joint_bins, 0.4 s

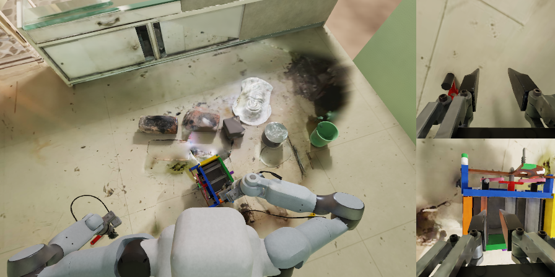R joints -11 30 -56 126 -10 -28 -52, 282 -84 273, 9 34 -93, 82 51 26, 19. L joints 114 -10 -18 -90 -32 23 23, 85 522 75, -9 -4 -99, -70 -71 9, 37. Camera 46 15 1509, 41 -2 -91, 0 -100 2

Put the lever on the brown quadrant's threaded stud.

128 128 128 128 128 128 128 49 159 143 100 149 133 143 130 96
